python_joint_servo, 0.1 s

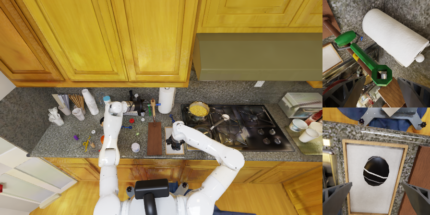R joints 17 -39 -6 -109 -1 -38 84, 432 -165 111, 22 1 -98, -3 100 1, 73. L joints 11 -75 -66 -50 -160 2 78, 681 27 301, 50 -71 -50, 70 -1 71, 46. Camera -87 -37 1111, 67 -4 -74, -6 -100 -1
right.servo_j([0.296, -0.679, -0.096, -1.896, -0.019, -0.665, 1.473])
right.gripper.move(0.073)
left.servo_j([0.183, -1.303, -1.158, -0.881, -2.800, 0.042, 1.370])
left.gripper.move(0.046)

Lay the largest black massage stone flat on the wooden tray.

right.servo_j([0.318, -0.711, -0.168, -1.891, -0.035, -0.531, 1.446])
left.gripper.move(0.047)
